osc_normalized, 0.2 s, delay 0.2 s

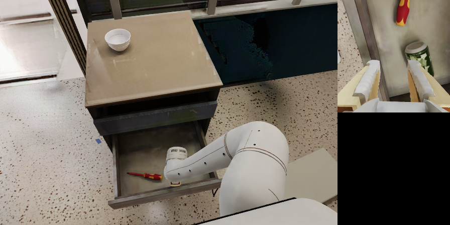R 446 -40 -318, 15 2 -99, 97 -19 15, 49. Camera 152 48 669, 56 -13 -82, -23 -97 0

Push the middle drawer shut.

[-0.117, -0.121, 0.001, -0.018, -0.019, 0.035, 0.42]
